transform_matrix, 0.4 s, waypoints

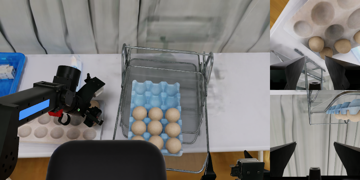R 250 -247 243, 99 2 -12, -2 100 1, 86. L 474 103 81, 33 -31 -89, 66 75 -2, 45. Camera -7 -5 856, 59 -4 -80, -3 -100 3
right matrix: -0.119 -0.022 0.993 0.250 0.009 1.000 0.023 -0.247 -0.993 0.012 -0.118 0.243; gripper: 0.086
left matrix: -0.673 0.661 0.332 0.474 0.584 0.750 -0.311 0.103 -0.454 -0.016 -0.891 0.081; gripper: 0.045

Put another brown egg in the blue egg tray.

right matrix: -0.118 -0.022 0.993 0.250 0.010 1.000 0.023 -0.247 -0.993 0.013 -0.118 0.243
left matrix: -0.677 0.656 0.334 0.474 0.585 0.755 -0.297 0.106 -0.447 -0.006 -0.895 0.077; gripper: 0.044
